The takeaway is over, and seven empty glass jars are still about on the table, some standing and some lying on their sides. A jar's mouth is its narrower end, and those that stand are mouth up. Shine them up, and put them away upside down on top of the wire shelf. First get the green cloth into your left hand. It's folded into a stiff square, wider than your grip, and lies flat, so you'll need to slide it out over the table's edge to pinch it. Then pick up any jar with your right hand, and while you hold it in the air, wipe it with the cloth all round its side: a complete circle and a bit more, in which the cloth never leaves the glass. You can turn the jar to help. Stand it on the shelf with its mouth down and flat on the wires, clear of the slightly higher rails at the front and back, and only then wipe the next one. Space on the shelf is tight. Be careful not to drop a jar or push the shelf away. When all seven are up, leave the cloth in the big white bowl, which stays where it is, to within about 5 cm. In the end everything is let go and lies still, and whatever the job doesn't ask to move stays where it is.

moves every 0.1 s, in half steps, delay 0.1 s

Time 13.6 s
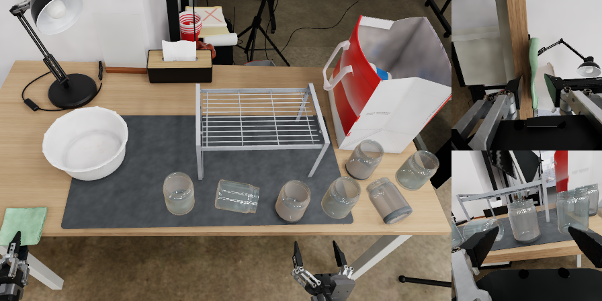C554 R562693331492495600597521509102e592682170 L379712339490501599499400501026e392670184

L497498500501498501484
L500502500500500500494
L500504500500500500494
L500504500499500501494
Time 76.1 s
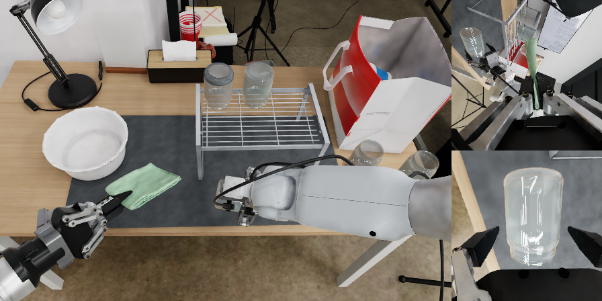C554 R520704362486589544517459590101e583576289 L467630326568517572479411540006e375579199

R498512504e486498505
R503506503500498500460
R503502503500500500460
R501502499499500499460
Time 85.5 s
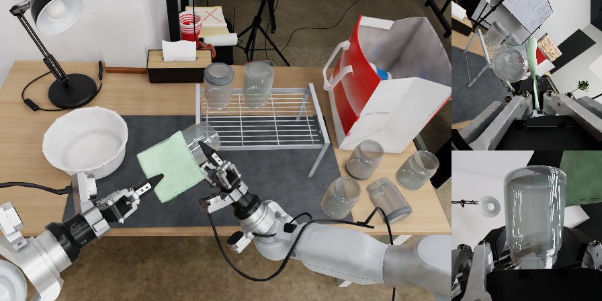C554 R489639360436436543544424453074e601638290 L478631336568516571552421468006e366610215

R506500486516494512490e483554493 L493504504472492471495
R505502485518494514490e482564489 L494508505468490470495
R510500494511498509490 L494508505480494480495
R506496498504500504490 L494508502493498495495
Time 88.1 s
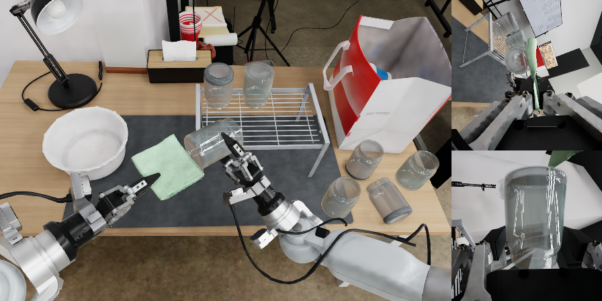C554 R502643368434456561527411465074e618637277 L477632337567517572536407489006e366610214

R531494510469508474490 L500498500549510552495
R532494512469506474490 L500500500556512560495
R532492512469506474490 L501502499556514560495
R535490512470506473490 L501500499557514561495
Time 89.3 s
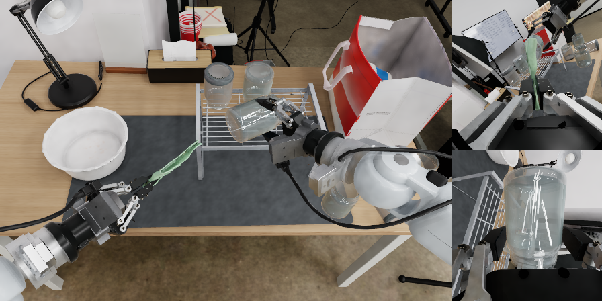C554 R525637379439535571483407532074e632609260 L478631336567515573557553437006e366609215

R550504536469524501490 L499500501556512560495
R548512535473528508490 L500500500557514561495
R541516534475530511490 L501500499556514560495
R537522529481530514490 L500500500556514560495
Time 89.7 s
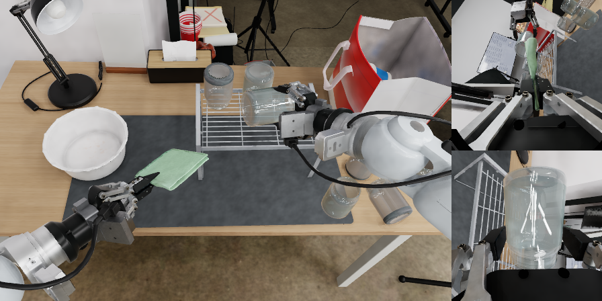C554 R533636386450547573495415552074e630606263 L478631336567515573517592466006e366608215

R531524526483530517490e495522512 L500500500557514561495
R528530523486530520490e497528511 L500500500557512561495
R521530521490530522490 L500500500556512560495
R520532520492530521490 L501500499556514560495
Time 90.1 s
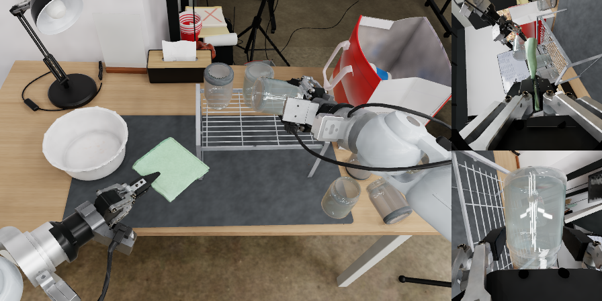C554 R539637392460546579520420557074e629609266 L478631336567514573471595508006e367606215

R512534513493526522490 L501502499556514563495
R509532513497526524490 L501502499555512561495
R512536513499526525490 L501500499556514560495
R505538512500524527490 L501502499556514560495
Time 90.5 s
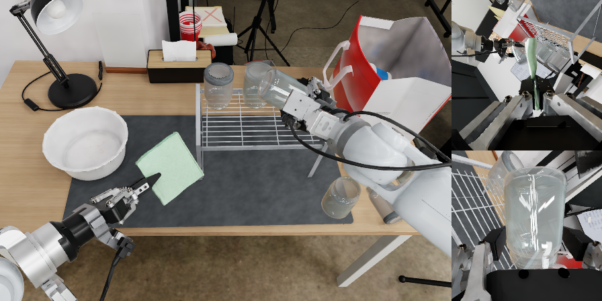C554 R543640397470540587545426550074e628615267 L478631336568515572436561548006e367604215

R506536513500524527490e492528509 L499502501557512561495e507462505
R505538512501522528490e492524509 L500502500557512561495e508454506
R506536513503520527490 L501504499556514563495
R506540513503520527490 L500504500555514561495
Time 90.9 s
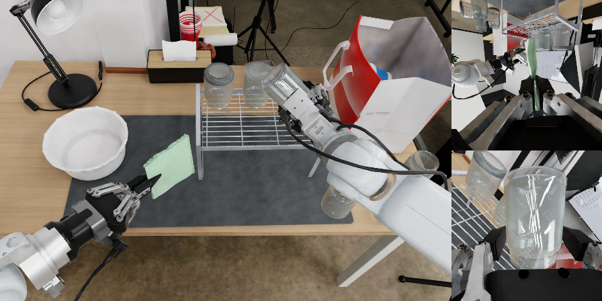C554 R546642401480531593568436536074e627621270 L478632336568515572427502569006e368597216

R503534516505520530490 L499502501555512561495
R506536516505520530490 L496502501556512560495
R509538516505520530490e484534515 L499502499557514561495
R507536517507518532490e481534514 L500504500556512563495
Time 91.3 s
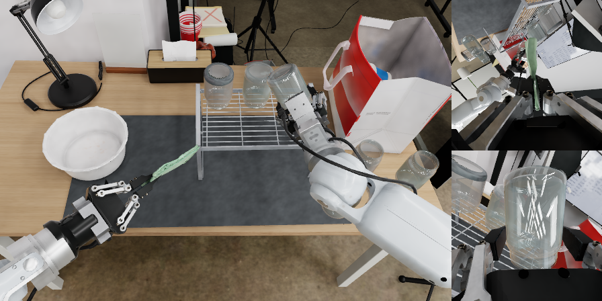C554 R548645404489521597585452520074e624630272 L478632336568515571447443563006e370589217

R506538519507516529490 L499504501556512563495e520448514
R507540520508516530490 L499506499556512560495
R507538520509516532490 L497508500555512561495
R509540522511514530490 L497508500529506536495e529442517
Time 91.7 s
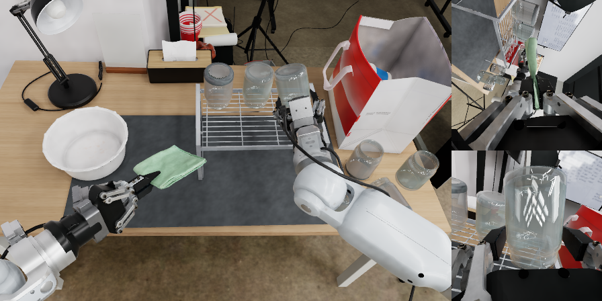C554 R550649408499511599596472504074e619637275 L478631336568516572488406532006e374580220

R507538523511514530490 L499504501508502509495e527448516
R508540527512514529490 L499508499
R505540530512512529490 L496506501
R503536519506506516490 L497502503e519468510
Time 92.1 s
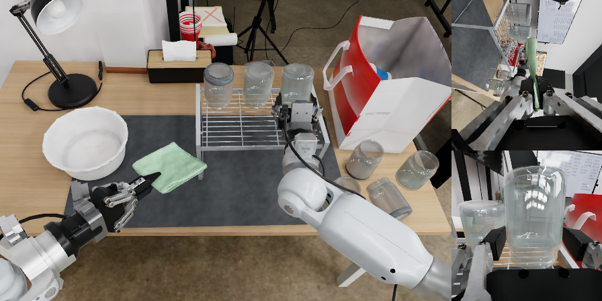C554 R553653413509501600599495491074e613646278 L478632336568516571498403524006e378572222

R499534514e486526499 Le525460513
R496528514 L499506501
R492534512
R492528509 Le523466511
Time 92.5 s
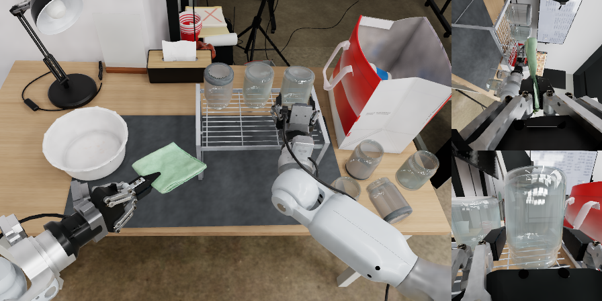C554 R554657416512499599599500488074e609651279 L477632336568516571498403524006e380568223

R491526508 Le530458513
R491526508500496500490
R491524508
R490526504 Le525470510
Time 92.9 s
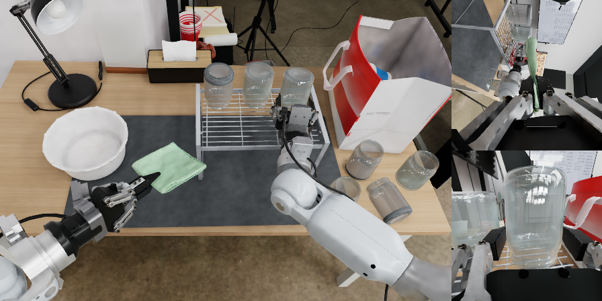C554 R554660418512499599599501488074e608652279 L477632337568516571498403524006e383564225

R490524501 Le530464513
R489522499
R490516501
R489512499
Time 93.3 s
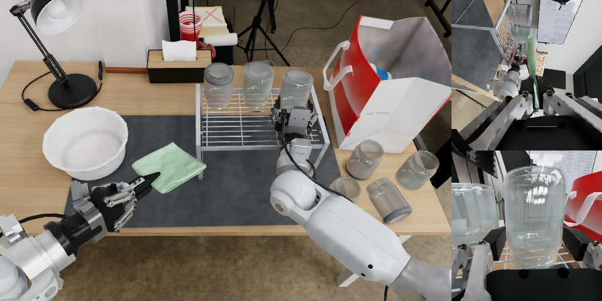C554 R554661418512499599599501488074e607653279 L477632337568516572498403524006e386561226

R489512499
R489512499
R489512499
R494508500
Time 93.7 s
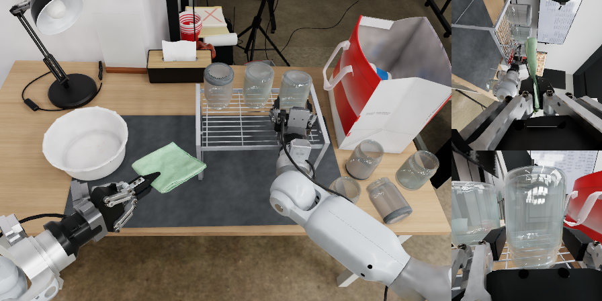C554 R553662418511499599599501489074e607653279 L477632337568516572498403524006e386561226

R497506500
R499506499
R500506500
R500506500
R500506500
R500506500
R500506500
R500504500
R500504500
R500504500
R500504500
R500504500
R500504500
R501504499497500500514
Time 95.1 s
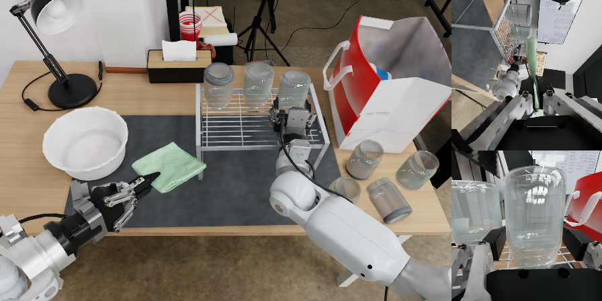C554 R553662418510498599599501490074e607653279 L477632337568516572498403524006e387560227

R500504497497500500514
R500500497500500500512
R499482499
R498470480
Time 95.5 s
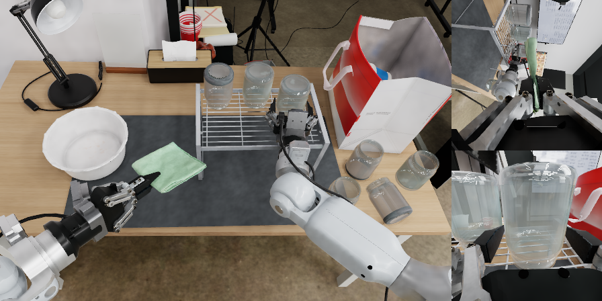C554 R553664418510500599599500490087e608653279 L477632337568516572498403524006e387560227

R496456463
R492440446
R487432437
R488434444
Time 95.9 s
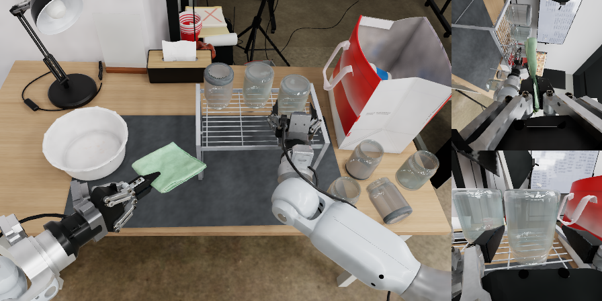C554 R553658410511501599599499489087e612651276 L477632337568516572498403524006e387560227

R487444455
R493464477
R496476493e500506497
R501486499e499508499
